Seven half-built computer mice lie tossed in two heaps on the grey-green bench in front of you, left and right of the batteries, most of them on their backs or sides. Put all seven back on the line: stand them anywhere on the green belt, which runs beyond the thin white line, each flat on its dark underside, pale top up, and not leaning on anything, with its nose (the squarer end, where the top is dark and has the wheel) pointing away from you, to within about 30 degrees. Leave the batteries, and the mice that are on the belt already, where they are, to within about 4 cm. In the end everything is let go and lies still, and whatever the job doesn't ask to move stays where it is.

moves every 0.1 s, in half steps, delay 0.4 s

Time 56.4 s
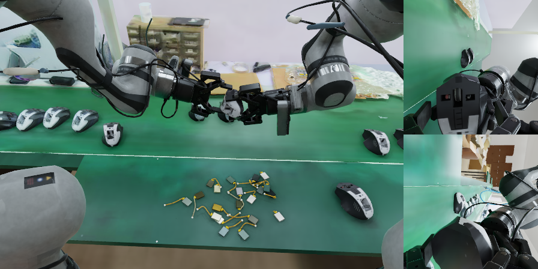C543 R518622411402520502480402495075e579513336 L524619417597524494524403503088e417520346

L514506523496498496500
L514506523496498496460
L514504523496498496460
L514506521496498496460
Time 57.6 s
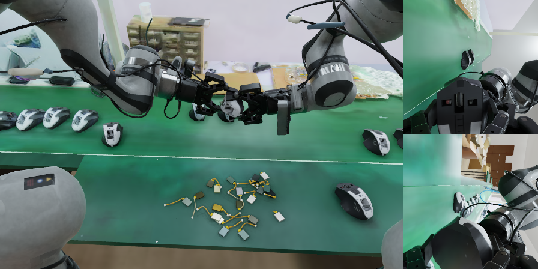C543 R518622411402520503480402495075e580513336 L525620418597524495524403504071e418521347

R496500498500500500515 L513504517496498496490
R494500497500498500515 L512502517496498496490
R494500497500500500508 L505502512
R512498499 L486500505
R528496500 L472496502
R560494495511498493500 L452496502499502510490
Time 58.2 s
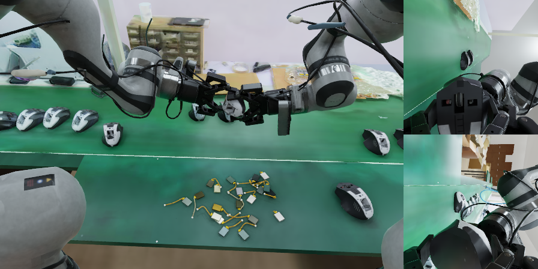C543 R518622411402520503480402496085e580513336 L527620419597523495523403505071e418523348

R587492486521494488500 L436498501498502518490
R608496469546484476500 L430508498495506537490
R614496454565476464500 L431518492492508553490
R609500438581464457500 L439526491492510567490
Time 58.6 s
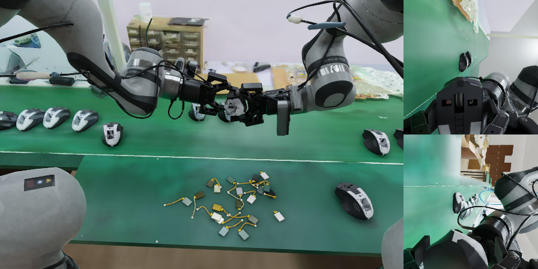C543 R518622411402520503480402495089e580513336 L528621421598521496522403506071e418524349

R604506431588458450500 L447530491492510575490
R602510427592450450500 L451532490493510579490
R602512427592444450500 L449532492493510581490
R602512427588438452500 L443532493491508579490
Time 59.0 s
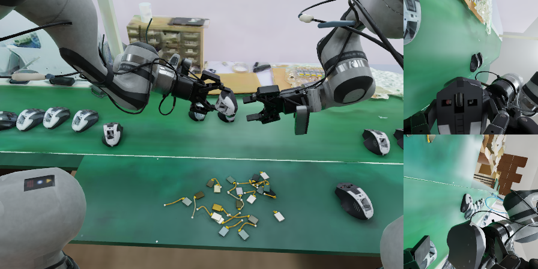C543 R532623408404529500472408471089e583510333 L520624423594534493535407510071e420521347

R602514429586432452500 L440532497491506579490
R602514429582426455500 L436530499491506577490
R604514429579420457500 L434530500491506577490
R604512431573414460500 L434532498489506577490
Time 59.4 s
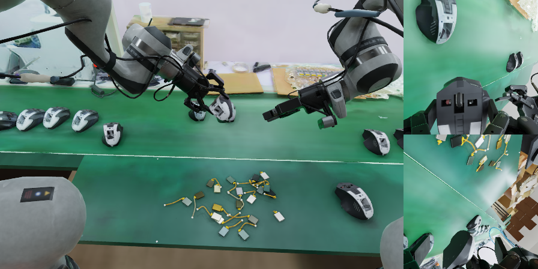C543 R547625400414551494469439427089e586503323 L516630423574565486567426511071e430516344

R605510433567410460500 L432536498487506577490
R603510435561406463500 L436550501488504569490
R603510435557404465500 L438566505487504563490
R603510437551398467500 L444584505490502547490
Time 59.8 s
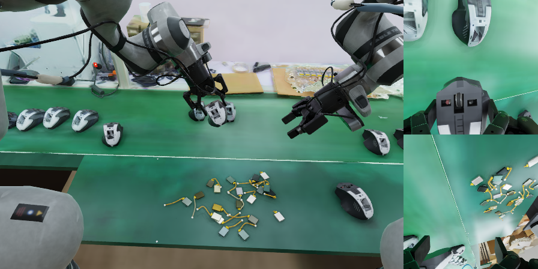C543 R561628390430570489495479402089e587498313 L512635424544588481590457511071e441515342

R603508437546396470500 L450592506491502533490
R603508439538392473500 L454580506492502521490
R603508441532390473500 L454562504493502515490
R603510443526388476500 L456534506495502510490
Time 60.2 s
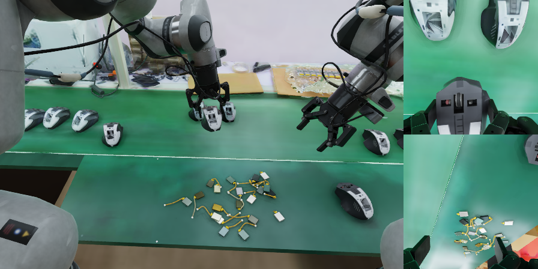C543 R576631381451585482541504409089e588495305 L508641423514596477599488510071e450519344

R603512443520386478500 L460512505497502508490
R594522448513396483500 L464500505499502508490
R586530450507406485500 L464496503499502508490
R563548460505434492500 L464496499499502508490
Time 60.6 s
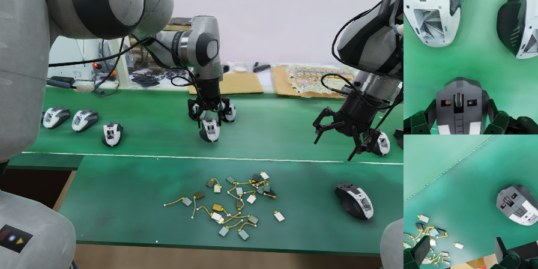C543 R591633371475594475584508447089e589493298 L506653423506597475599496510071e454526349

R544562470506456496500 L462498497499502508490
R527560482506476497500 L462500497497502508490
R521554490506486497500 L462500497497502508490
R518536500506492497500 L462500497497502508490
